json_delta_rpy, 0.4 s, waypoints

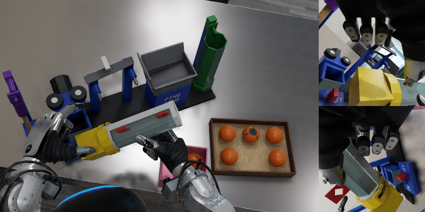R 285 -119 147, 53 67 52, -82 26 51, 46, tips 8 -74 140, 8 -139 138, 15 -88 86, 26 -93 78, 38 -100 70. L 304 -20 178, -5 -92 -39, 98 -13 18, 67, tips -3 63 132, -3 154 130, 11 95 81, 26 99 78, 41 103 69. Camera 2 12 865, 40 -24 -89, -34 -94 9

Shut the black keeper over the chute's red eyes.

{"right": {"position": {"x": 29.1, "y": 28.7, "z": -30.1}, "rotation": {"roll": 8.2, "pitch": 12.9, "yaw": 5.2}, "grip": 0.00, "thumb": {"thumb_x": -0.1, "thumb_y": 0.3, "thumb_z": 0.1}, "index": {"index_x": 0.3, "index_y": 0.9, "index_z": 0.0}, "middle": {"middle_x": 0.0, "middle_y": 0.0, "middle_z": -0.1}, "ring": {"ring_x": 0.0, "ring_y": 0.0, "ring_z": 0.1}}, "left": {"position": {"x": 7.6, "y": -3.1, "z": -3.1}, "rotation": {"roll": 3.5, "pitch": 8.5, "yaw": -1.3}, "grip": 0.78, "thumb": {"thumb_x": 0.2, "thumb_y": 0.4, "thumb_z": 0.0}, "index": {"index_x": 0.2, "index_y": -0.5, "index_z": 0.1}}}
